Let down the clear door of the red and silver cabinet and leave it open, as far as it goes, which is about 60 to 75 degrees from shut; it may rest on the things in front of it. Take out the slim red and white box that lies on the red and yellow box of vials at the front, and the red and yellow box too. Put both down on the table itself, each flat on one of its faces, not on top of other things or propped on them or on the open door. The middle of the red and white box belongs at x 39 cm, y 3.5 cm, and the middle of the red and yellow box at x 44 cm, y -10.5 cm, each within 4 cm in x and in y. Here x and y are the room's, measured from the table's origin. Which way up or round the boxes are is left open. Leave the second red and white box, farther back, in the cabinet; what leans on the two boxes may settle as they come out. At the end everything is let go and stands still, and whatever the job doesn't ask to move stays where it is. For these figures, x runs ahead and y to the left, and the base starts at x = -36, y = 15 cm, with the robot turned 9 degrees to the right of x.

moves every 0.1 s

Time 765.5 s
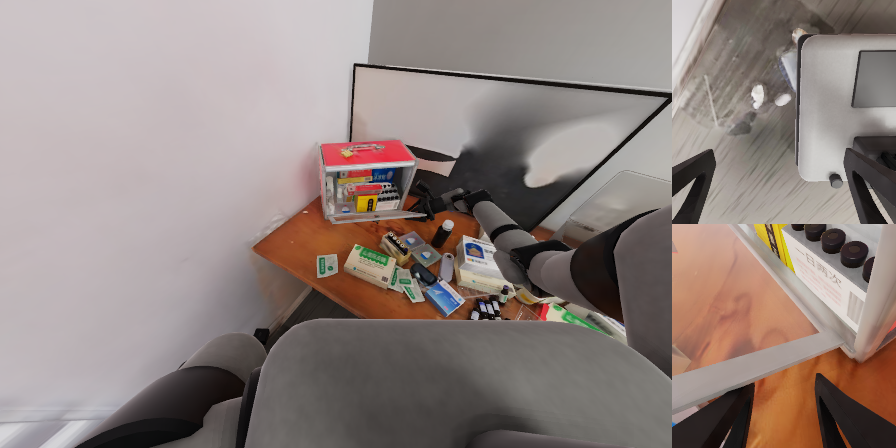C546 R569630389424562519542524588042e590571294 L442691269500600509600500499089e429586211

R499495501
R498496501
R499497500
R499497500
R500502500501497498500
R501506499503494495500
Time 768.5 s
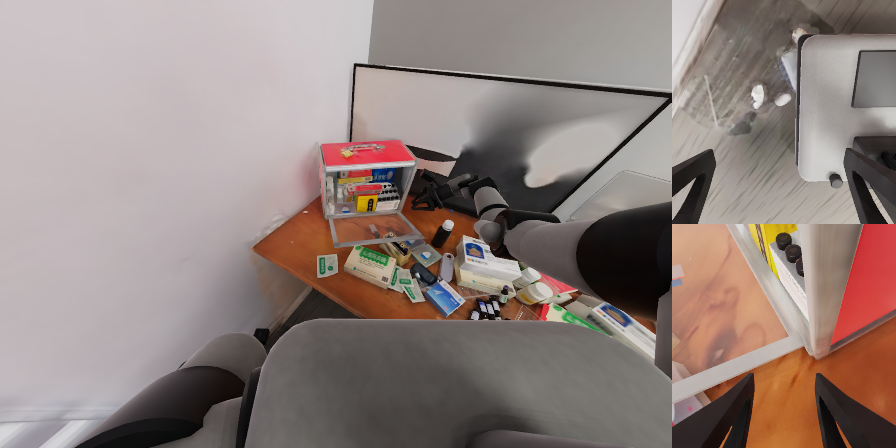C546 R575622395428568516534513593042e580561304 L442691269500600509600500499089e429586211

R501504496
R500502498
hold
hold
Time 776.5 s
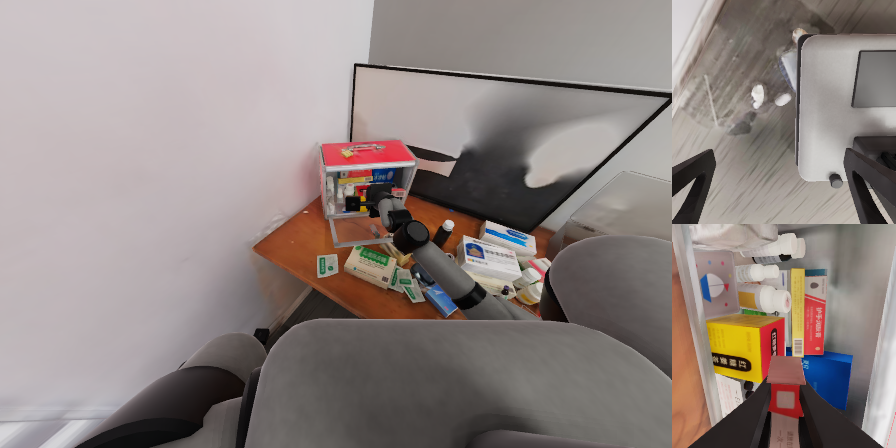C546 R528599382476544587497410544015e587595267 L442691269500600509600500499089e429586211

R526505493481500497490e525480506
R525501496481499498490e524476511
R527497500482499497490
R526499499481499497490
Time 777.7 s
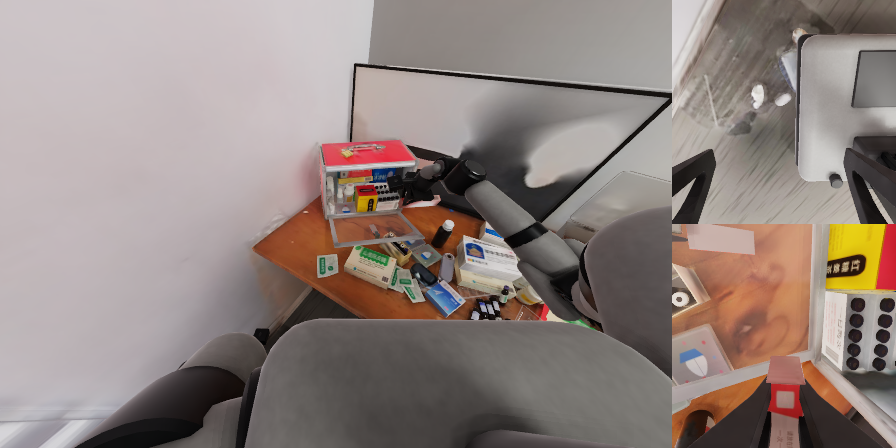C546 R561607380480595523489474596015e601571283 L442691269500600509600500499089e429586211

R541520509481499496490
R539522510482499498490
R524527507486499500490e485481522
R514531505490499500490e484483520
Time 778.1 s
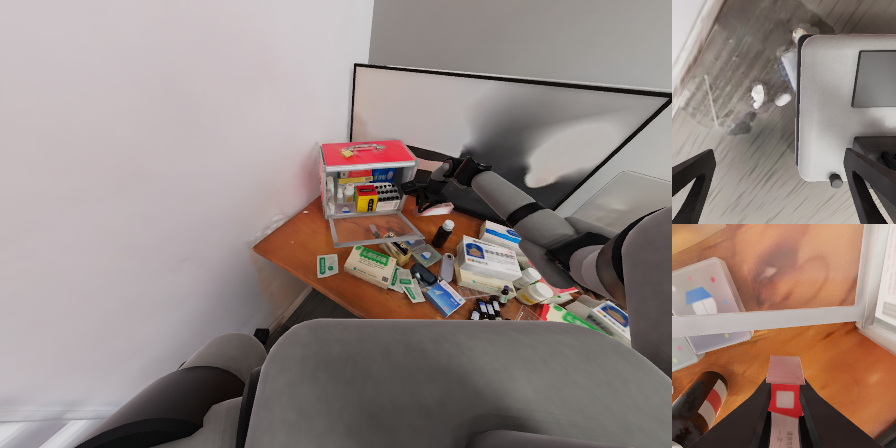C546 R576617382484599501488497599015e599562290 L442691269500600509600500499089e429586211

R505531505496499500490
R499533505
R496530502
R496525500e492500505
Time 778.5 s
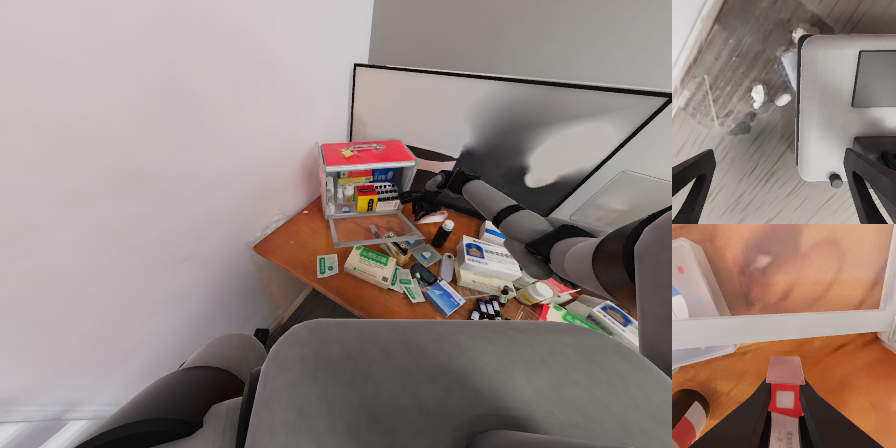C546 R577629384484599498487500599015e593563295 L442691269500600509600500499089e429586211

R499519500e494497505
R499513500
R497503504
R497500503
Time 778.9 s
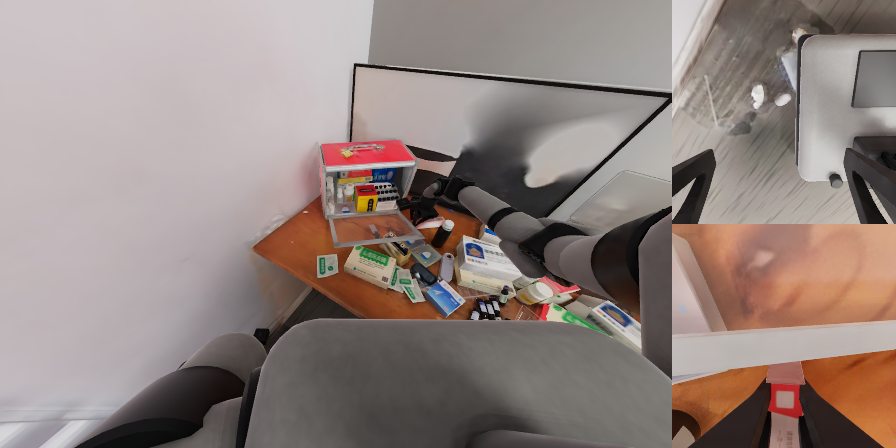C546 R577636383484599497487501599015e591563296 L442691269500600509600500499089e429586211

R500500501501500500526
R500500501501500500526
R500500500501500500521
hold
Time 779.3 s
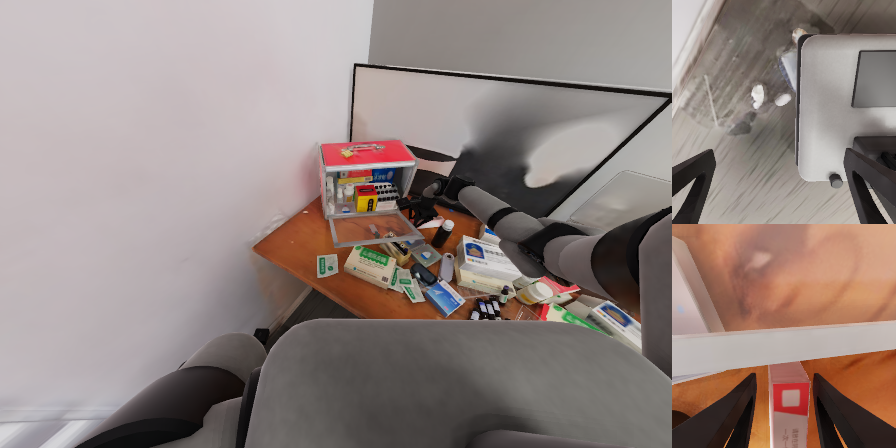C546 R577636383483599497487500599039e591563296 L442691269500600509600500499089e429586211

hold
hold
hold
hold
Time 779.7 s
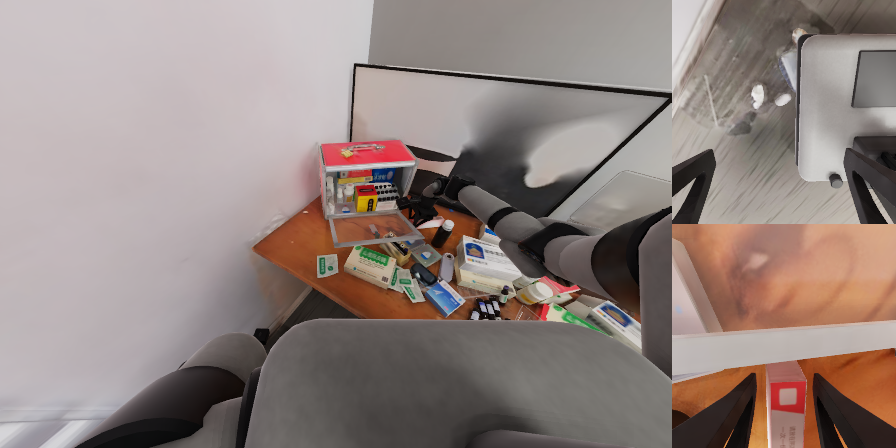C546 R577636384484599498487500599039e591563296 L442691269500600509600500499089e429586211

hold
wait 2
R502482500
R504464501
R504457499500502502500
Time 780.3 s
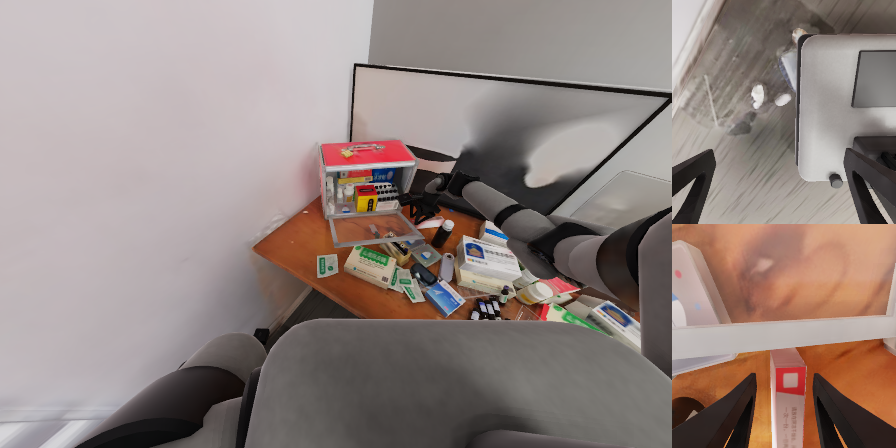C546 R577629384482598499488499599039e595560294 L442691269500600509600500499089e429586211

R502457499502505503500
R497465494504511506509e524480484
R493472491506515509509e526483480
R492476491508517510513
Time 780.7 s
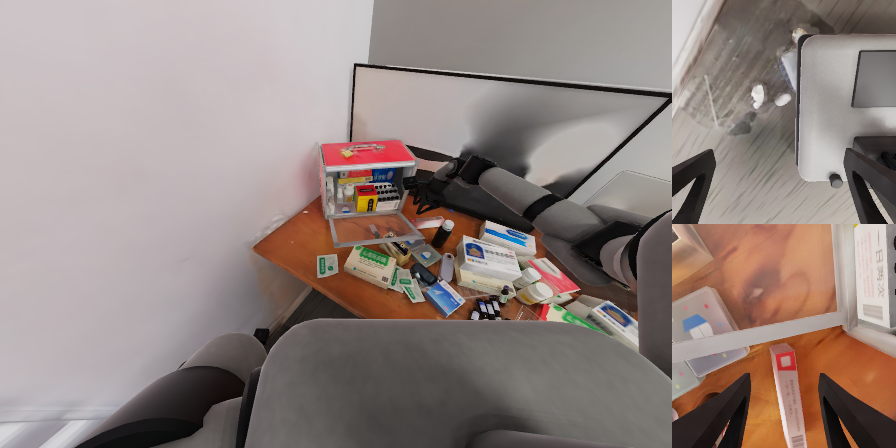C546 R573614383473596511505491599049e603555288 L442691269500600509600500499089e429586211

R490477490509519511509
R488482489508520511512
R486486489508519511508
R484488493508519512511
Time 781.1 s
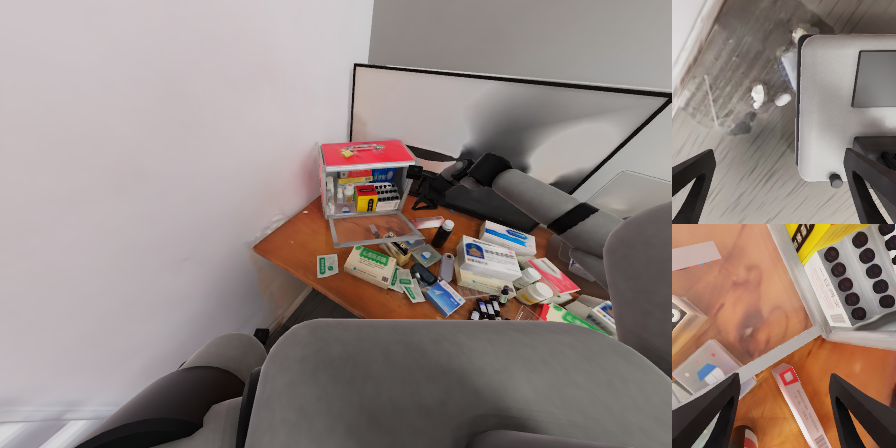C546 R567604380464587533536480591063e610557279 L442691269500600509600500499089e429586211

R482491495508519512508
R478496497508519512508
R474499499508518513505
R469502502508518514507
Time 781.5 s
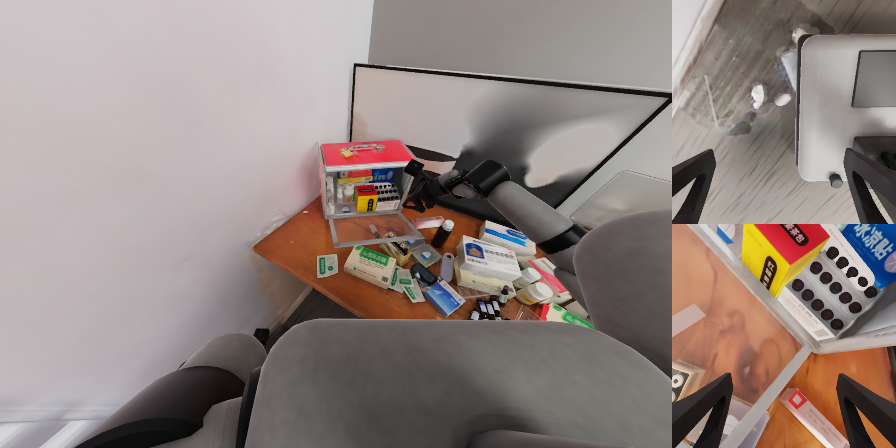C546 R561601381464575555563476574073e608569275 L442691269500600509600500499089e429586211

R468504505508518514505
R465506507508518515506
R465506509509518515505
R465506510509519515507
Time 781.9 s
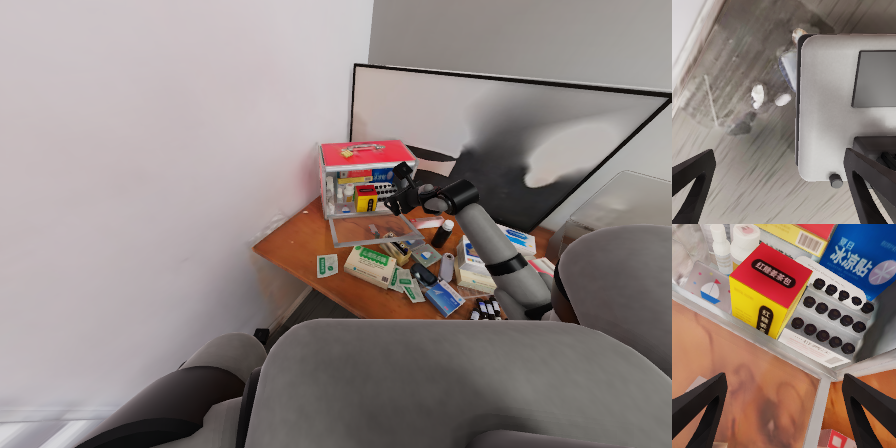C546 R550603383468563571582481554079e595587274 L442691269500600509600500499089e429586211

R467506511509519514505
R467507511509518514506
R471508512509518513505
R476511513507516511505
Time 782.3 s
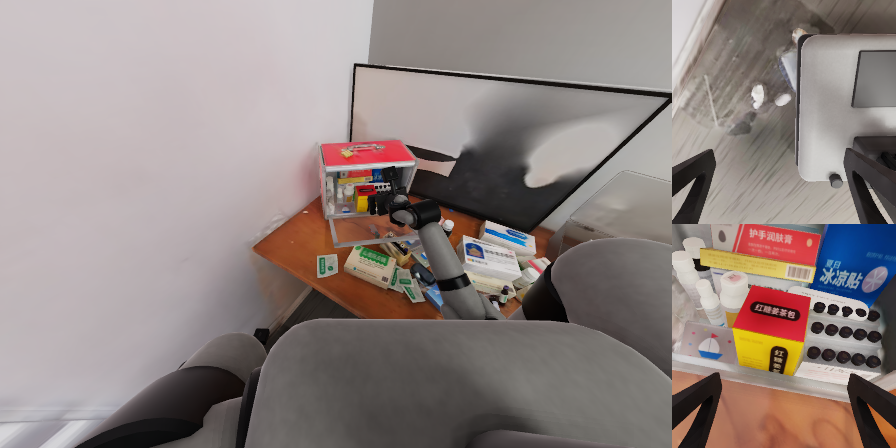C546 R537606389482545587596491525088e570602271 L442691269500600509600500499089e429586211

R478511514506513510500
R485512516505511508500
R488513517504509507500e455504499
R492508510502505504500e467503498
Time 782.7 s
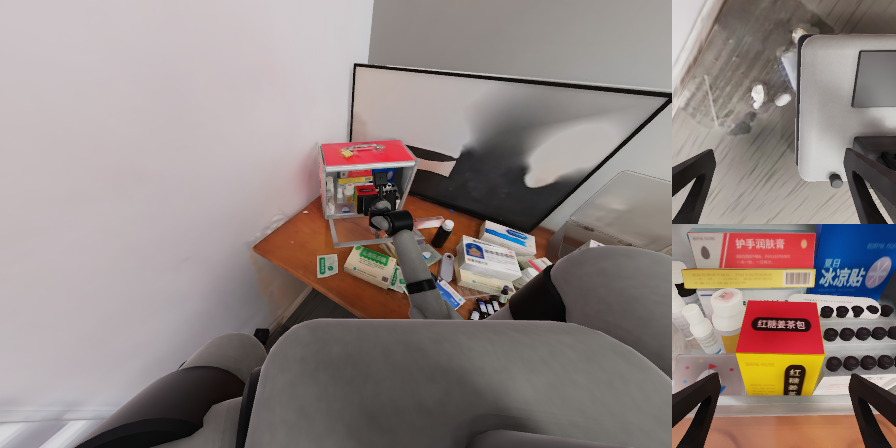C546 R533611394492538592599497510089e556605270 L442691269500600509600500499089e429586211

R492503503500501503500
R498500501
R498497501
R498497501
R498499501
R498499501
R498498501
R498498502
R498499501
R498498501
R498498501
R498498501
R498498501
R499498501
R499498501
R499498501
hold
R500501505
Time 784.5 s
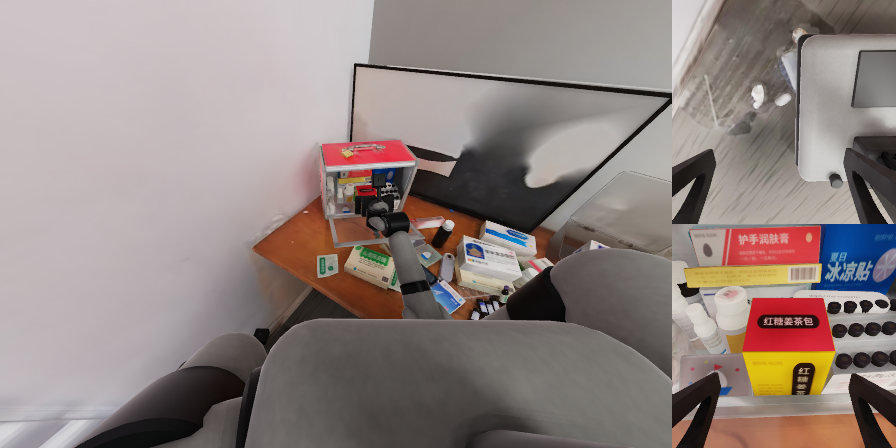C546 R531613395492538592600500509089e552605270 L442691269500600509600500499089e429586211

R500503508
R501504510
R501503510e484497504
R500503512e481497504
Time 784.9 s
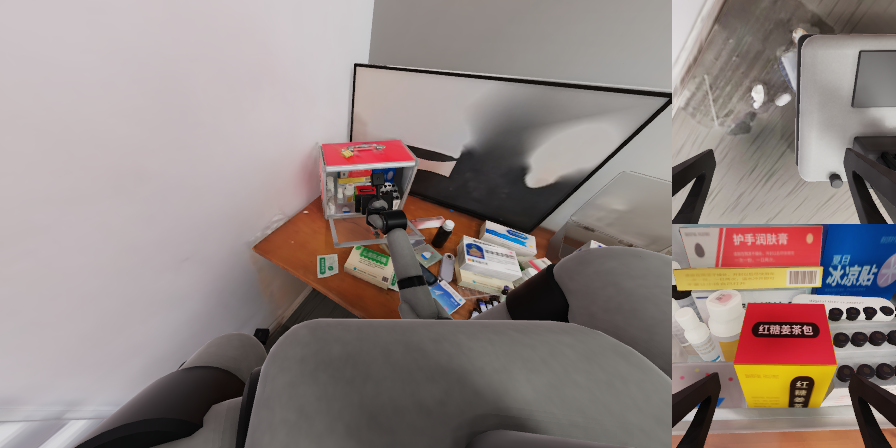C546 R532613399492538592600499509089e550604273 L442691269500600509600500499089e429586211

R498503513
R497508512
R500506514
R498501514
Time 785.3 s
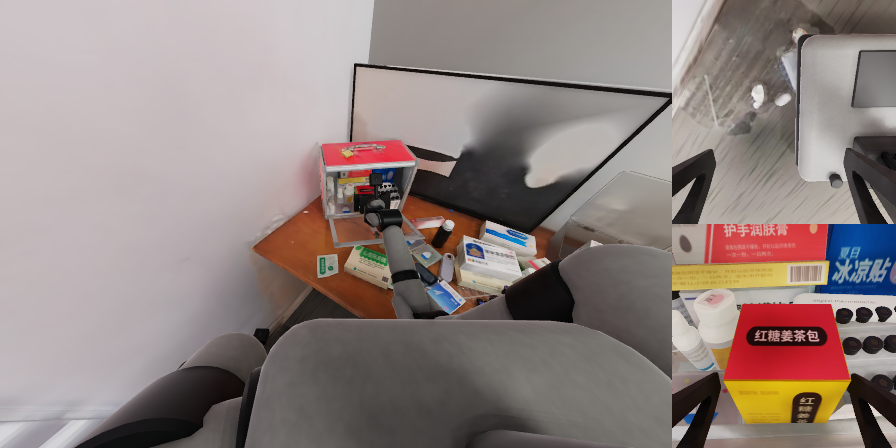C546 R531617403491539592600500509089e547602275 L442691269500600509600500499089e429586211

R498501513e489493509
R499502509e488495505
R499501506
R499500503501500501460
